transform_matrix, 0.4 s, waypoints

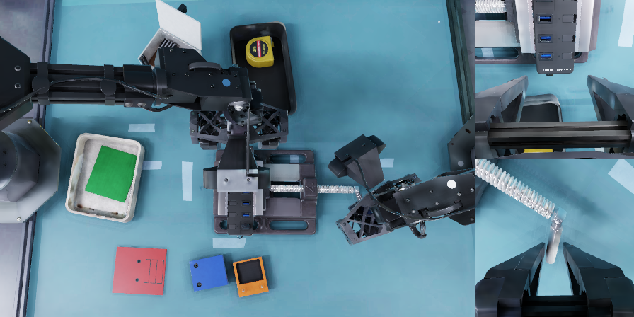R -83 -211 34, 3 1 -100, 54 -84 1, 17. L 32 22 99, -8 1 -100, 1 100 1, 63. Camera -152 4 806, 22 3 -98, 0 -100 -3
right matrix: 0.843 0.537 0.034 -0.083 0.536 -0.844 0.014 -0.211 0.036 0.007 -0.999 0.034; gripper: 0.017
left matrix: -0.996 0.012 -0.084 0.032 0.012 1.000 0.009 0.022 0.084 0.008 -0.996 0.099; gripper: 0.063

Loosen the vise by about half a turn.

right matrix: 0.219 0.976 0.010 -0.055 0.976 -0.219 -0.009 -0.236 -0.007 0.012 -1.000 0.043; gripper: 0.016
left gripper: 0.064
